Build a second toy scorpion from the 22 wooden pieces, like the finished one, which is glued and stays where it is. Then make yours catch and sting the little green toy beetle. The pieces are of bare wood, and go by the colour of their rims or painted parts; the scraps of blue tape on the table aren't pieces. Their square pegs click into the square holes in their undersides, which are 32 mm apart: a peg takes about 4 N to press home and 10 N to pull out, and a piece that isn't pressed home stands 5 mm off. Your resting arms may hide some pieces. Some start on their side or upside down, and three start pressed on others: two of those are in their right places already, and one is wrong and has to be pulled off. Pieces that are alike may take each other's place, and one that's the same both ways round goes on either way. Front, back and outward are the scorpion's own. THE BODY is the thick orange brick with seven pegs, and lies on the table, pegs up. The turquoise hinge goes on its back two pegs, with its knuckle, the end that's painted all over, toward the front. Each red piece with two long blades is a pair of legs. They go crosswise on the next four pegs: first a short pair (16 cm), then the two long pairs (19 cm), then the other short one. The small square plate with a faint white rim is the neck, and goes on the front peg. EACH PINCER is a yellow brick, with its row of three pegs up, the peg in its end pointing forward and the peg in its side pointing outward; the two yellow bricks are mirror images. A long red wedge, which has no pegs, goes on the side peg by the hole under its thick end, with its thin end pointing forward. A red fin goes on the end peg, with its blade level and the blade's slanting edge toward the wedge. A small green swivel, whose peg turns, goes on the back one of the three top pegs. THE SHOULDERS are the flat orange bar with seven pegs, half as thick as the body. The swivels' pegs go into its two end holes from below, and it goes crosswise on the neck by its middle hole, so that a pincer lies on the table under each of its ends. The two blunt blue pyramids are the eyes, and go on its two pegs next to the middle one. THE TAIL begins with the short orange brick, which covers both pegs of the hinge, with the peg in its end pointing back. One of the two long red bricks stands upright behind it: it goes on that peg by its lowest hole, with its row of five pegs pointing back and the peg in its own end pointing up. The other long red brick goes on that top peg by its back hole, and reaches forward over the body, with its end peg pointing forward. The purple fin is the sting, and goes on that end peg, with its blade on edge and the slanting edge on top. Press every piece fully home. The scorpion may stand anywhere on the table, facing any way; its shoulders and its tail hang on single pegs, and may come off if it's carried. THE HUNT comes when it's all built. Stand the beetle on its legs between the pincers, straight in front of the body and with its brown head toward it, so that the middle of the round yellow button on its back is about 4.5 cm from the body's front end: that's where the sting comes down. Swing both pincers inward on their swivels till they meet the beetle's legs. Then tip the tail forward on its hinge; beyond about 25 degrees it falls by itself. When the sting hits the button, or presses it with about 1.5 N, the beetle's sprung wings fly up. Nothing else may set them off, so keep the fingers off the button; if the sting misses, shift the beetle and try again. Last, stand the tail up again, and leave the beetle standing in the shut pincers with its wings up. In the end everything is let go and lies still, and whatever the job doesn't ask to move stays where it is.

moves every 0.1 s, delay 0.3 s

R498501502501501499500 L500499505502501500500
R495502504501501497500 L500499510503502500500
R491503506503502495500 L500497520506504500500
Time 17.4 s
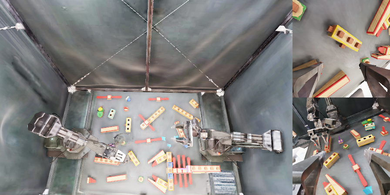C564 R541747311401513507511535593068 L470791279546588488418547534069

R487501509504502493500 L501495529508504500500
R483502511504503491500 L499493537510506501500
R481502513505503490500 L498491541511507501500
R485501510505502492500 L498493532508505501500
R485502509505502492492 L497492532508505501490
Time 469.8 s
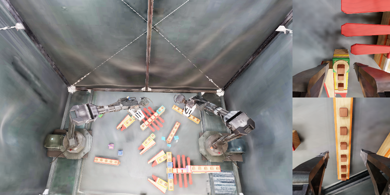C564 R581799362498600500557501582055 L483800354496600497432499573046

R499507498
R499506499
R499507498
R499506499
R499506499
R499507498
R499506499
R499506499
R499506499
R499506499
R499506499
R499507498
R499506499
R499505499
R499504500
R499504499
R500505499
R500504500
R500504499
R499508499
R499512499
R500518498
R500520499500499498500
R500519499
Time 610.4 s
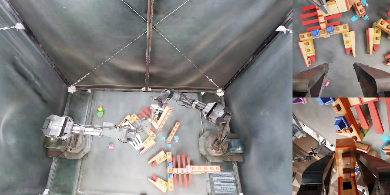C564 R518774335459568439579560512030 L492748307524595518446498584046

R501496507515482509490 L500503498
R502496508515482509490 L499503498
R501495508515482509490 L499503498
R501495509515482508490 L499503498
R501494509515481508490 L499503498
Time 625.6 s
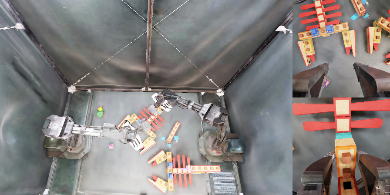C564 R529788364497600497433500574030 L491749306524595518446497584046

R501503503500500499490
R501504501
R501505501
R502505502
R502505501
R502505501
R501505502
R501505502
R501505501
R501505501
R501505501
R501505501
R501505501
R502505501
R502505501
R501505501
R501501501
R502497501
R501492502
R500486502
R499483502
R499484503
R497483504
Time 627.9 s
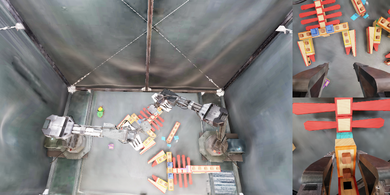C564 R530787364498600496432502574030 L491749306524595518446498584046

R498485502
R499490503
R498494503
R498494503
R499497502
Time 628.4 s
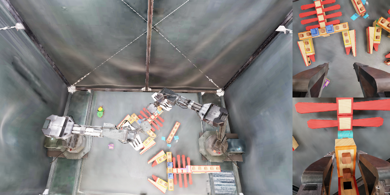C564 R530785364500600495432504573030 L491749306524595518446498584046

R500498502
R500501501
R500500502
R500501501
R500500500
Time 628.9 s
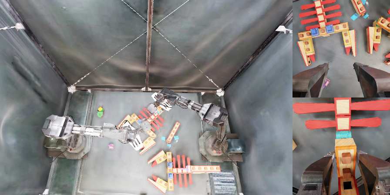C564 R529785364498600496432502574030 L491749306524595518446498584046

hold
hold
hold
hold
hold
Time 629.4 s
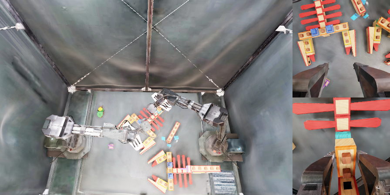C564 R529786364498600496432501574030 L491749306524595518446497584046

hold
R501498501
hold
hold
R500498501
R499497501
R500497501
R500498501
R500498501
R500498501
R500498501
R499498500
R499498500
hold
R499498500
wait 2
R500500500499500500490
R499502499
R499502499
R500503500499500499490
R499503500
R499503500
R499504500
R498502500
R498503500
R498503500
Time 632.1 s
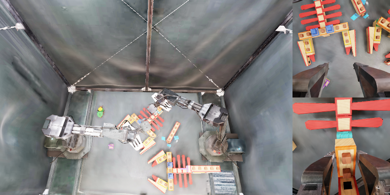C564 R530786364498600496432502574030 L491749306524595518446498584046

R498503500
R499503501
R499504500
R498503500
R499503500
R499503500
R499503500
R500504500
R500504500
R500502500
hold
hold
R499502500
R500502500
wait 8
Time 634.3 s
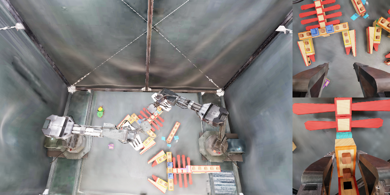C564 R529787364499600495432502574030 L491749306524595518446498584046

R500501501
R500504501
R500504501
R501504501500501499490
R501503501
R501503500
R501504500
R501504499499500499490
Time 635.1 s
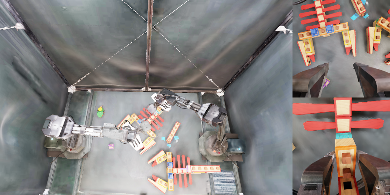C564 R529788364499600495432503574030 L491749306524595518446498584046

R501505499
R501505500
R501505499
R502504500
R501503500
R501503499
R501503500
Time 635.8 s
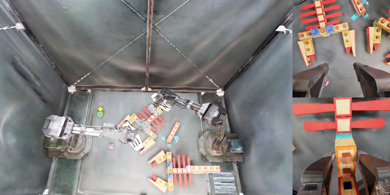C564 R529789364499600494433504574030 L491749306524595518446498584046

R501503499
R502503499
R501503499
R501503499
R502503499
R501502499
R501503499
R501503499
R501502500
R502503499
R501503498
R501503499
R501503499
R502503499
R501502500
R502503499
R502503499
R501503499
R502503499
R501502499
R502506499500500498490
R502509498
R504512497498500498490
R505514497497500499490
R505517496497499497490
R505519495497500495490
R505520495499500495490
R505522494501499495490
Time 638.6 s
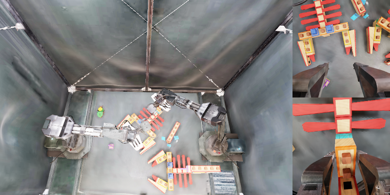C564 R529789364499600494433504574030 L491749306524595518446498584046

R507522494500499497490
R509521495499500499490
R510518495497500498490
R510517495496499496490
R508518495496499495490
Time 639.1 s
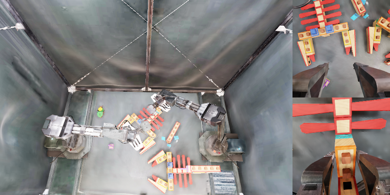C564 R529791364499600496433502574031 L491749306524595518446498584046

R508517496496499495490
R507517495497499496490
R508518495497500496490
R508517495497500496490
R508518495497499496490
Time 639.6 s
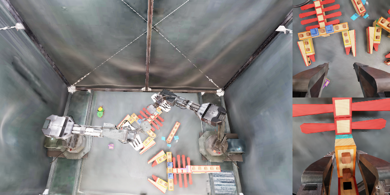C564 R529791364498600496433502574030 L491749306524595518446498584046

R509518496497500496490
R507517496497499496490
R508518495497499496490
R508518495497500496490
R507517496497500496490
R508518496497499496490
R508517495497499496490
R507516495497499496490
R508514495497499496490
R507512497498500497490
R505509497498499497490
R505509497498499497518
R506511496498499497518
R506512497498500497516
R504505498
R504504498
R504504498
R505504498
